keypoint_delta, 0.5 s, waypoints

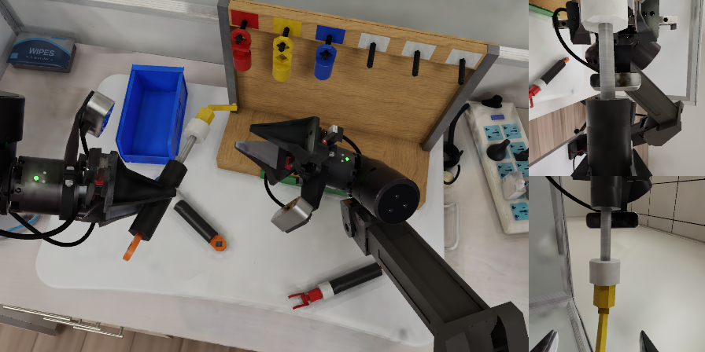R -16 514 283, -91 -41 12, 41 -91 -5, 50. L -113 475 188, 91 41 9, 42 -91 -5, 24. Camera 817, 0 91 41, 100 0 0

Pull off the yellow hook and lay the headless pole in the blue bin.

R498497500499505499502496498 L501502499490520496511476493
